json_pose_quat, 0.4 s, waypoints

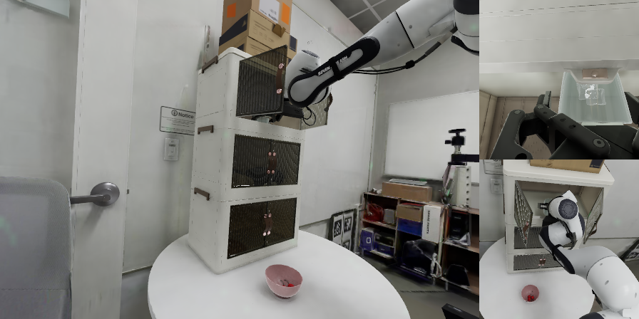R 828 -15 587, 78 -7 -62, 9 100 -1, 89. Camera 148 564 442, 82 -57 -2, -57 -82 7
{"arm": {"position": [0.828, -0.015, 0.587], "rotation": [0.437, 0.038, 0.898, -0.022], "gripper": 0.089}}

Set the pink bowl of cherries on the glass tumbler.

{"arm": {"position": [0.725, 0.004, 0.637], "rotation": [0.436, 0.038, 0.899, -0.021]}}
